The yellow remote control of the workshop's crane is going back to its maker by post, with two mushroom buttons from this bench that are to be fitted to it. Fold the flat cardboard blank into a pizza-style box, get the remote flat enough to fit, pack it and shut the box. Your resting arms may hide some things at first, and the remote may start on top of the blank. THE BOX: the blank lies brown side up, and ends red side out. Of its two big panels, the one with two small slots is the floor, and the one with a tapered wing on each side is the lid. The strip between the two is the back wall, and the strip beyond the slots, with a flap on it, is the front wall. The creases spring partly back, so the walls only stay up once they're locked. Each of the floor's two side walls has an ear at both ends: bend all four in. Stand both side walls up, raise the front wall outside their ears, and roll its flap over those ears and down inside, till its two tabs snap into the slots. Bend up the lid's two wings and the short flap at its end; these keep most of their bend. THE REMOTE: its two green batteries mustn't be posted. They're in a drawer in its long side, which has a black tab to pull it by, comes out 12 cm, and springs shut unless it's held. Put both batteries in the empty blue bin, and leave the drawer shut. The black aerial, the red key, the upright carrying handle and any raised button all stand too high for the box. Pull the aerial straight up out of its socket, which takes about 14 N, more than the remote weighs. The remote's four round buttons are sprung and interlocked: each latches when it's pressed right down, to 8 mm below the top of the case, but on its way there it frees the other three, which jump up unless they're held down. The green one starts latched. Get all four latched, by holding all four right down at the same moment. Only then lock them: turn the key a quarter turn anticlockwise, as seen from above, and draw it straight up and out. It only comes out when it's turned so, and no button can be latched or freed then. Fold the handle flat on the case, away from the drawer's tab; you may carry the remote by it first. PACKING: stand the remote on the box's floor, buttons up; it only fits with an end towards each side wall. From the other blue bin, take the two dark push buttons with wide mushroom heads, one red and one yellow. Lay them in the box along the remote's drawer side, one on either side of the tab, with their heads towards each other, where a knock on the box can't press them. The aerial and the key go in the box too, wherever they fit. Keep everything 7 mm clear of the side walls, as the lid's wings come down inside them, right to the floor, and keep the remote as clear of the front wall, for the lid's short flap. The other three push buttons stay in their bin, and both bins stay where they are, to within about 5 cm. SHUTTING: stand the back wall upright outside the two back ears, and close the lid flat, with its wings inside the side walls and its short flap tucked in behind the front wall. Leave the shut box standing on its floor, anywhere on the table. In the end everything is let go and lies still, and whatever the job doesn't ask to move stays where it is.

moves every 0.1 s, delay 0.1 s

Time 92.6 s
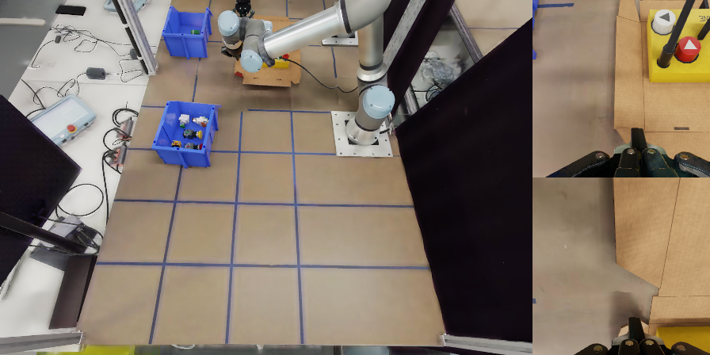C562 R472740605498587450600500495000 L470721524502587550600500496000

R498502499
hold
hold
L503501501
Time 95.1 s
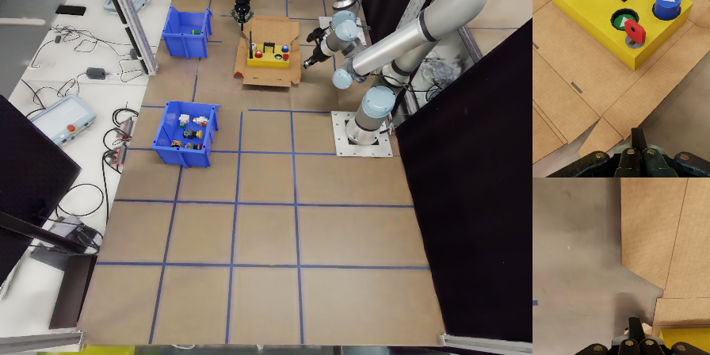C562 R471741605498587450600500495000 L552733528462585536574505567000

L503499498
L501499499
hold
hold
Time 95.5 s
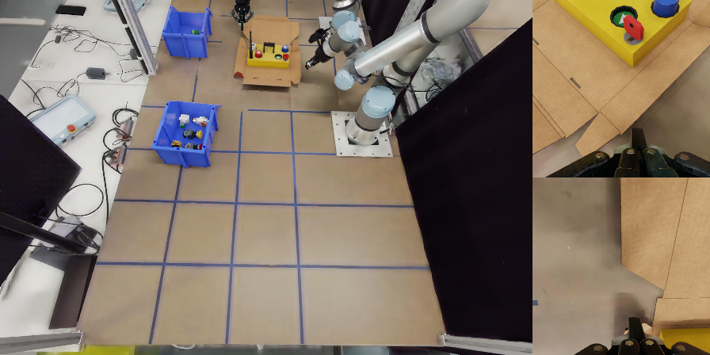C562 R471741605498587450600500495000 L553733527462585536573504568000

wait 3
R500506499 L500503500
R499512497 L500505500
R499517496 L500507500
R500522494 L500508500
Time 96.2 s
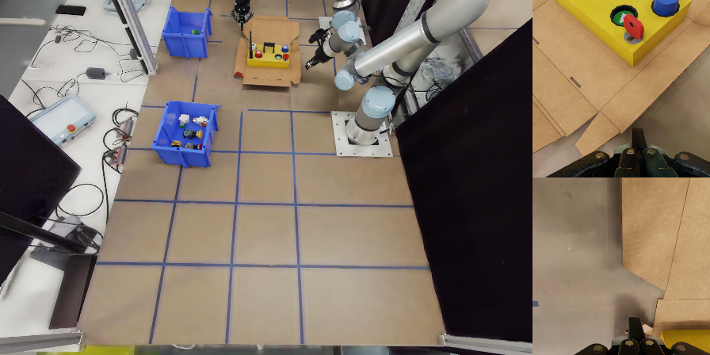C562 R471742605498587450600500495000 L553734527462585536573505568000

R500524493 L500509500500499500500
R500525493 L500509500
R500523493 L500509500
R500518493 L500512500
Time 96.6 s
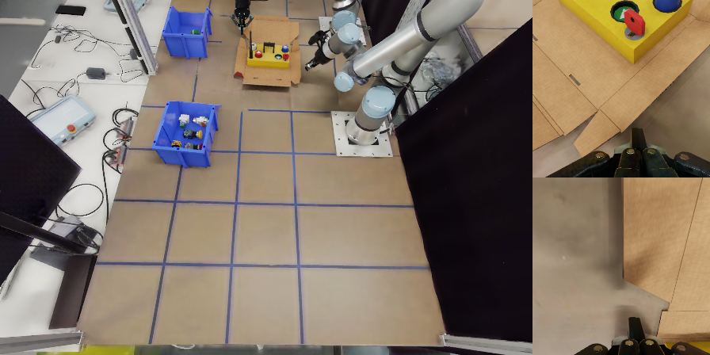C562 R470747604498587450600500495000 L553736527462585535573505568000

R500513493 L500516499
R500508493 L500517499
R500504489 L500517499
R501500484 L500515500
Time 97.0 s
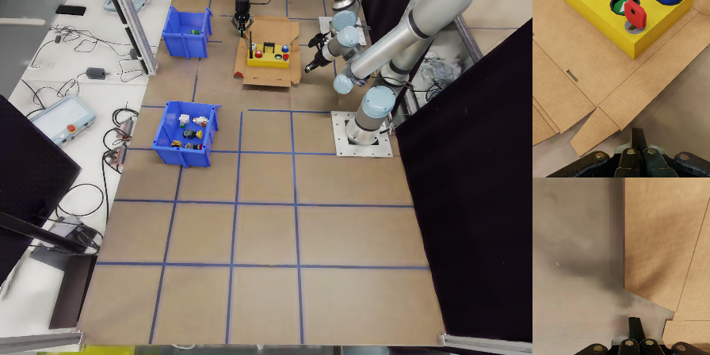C562 R470751602498587450600500495000 L553739527461585535573505568000

R501498480 L500514500
R501498481 L500511500
R502493482 L500510500
R503489484 L500510500
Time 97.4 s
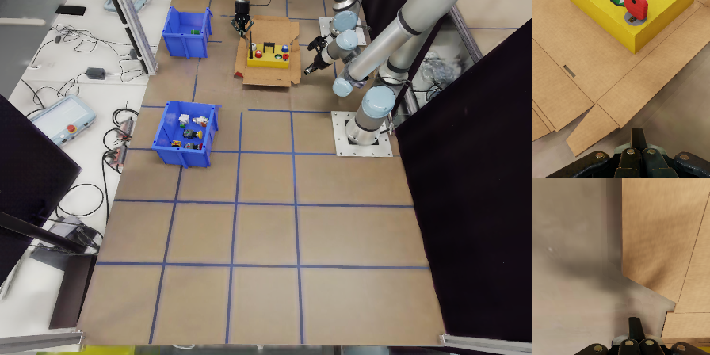C562 R471751598498587450600500495000 L553743526461585535573505569000

R505485484 L499510501
R506483485 L499510501
R506484483 L499512501
R505485481 L499515500
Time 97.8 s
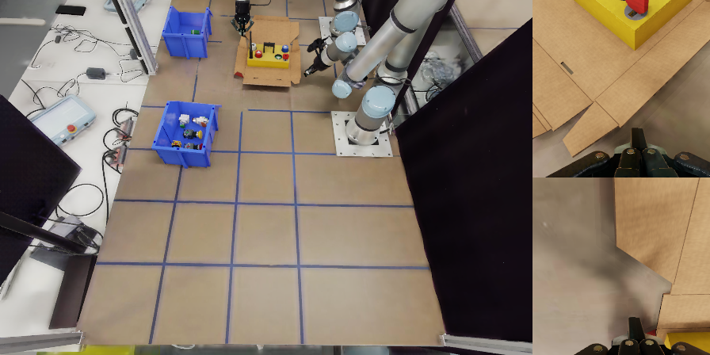C562 R471748595498587450600500495000 L553745526461585535573505569000

R505487479 L499517500
R505488477 L499519500
R504490481 L499515500
R501487487 L499512500
